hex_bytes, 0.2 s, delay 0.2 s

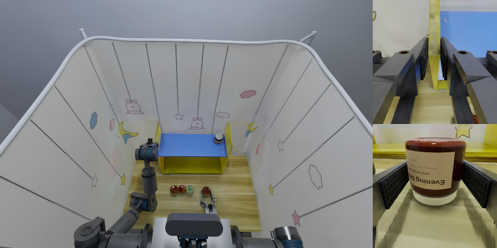R 166 1418 461, -16 11 98, 99 1 16, 61. L -206 1039 658, 6 76 65, 100 -4 -4, 14. Camera 1449, 1 78 63, 100 -1 0

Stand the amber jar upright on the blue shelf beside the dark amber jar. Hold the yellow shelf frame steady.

92D82780B7FC8007E8C83800800800800800800FFF
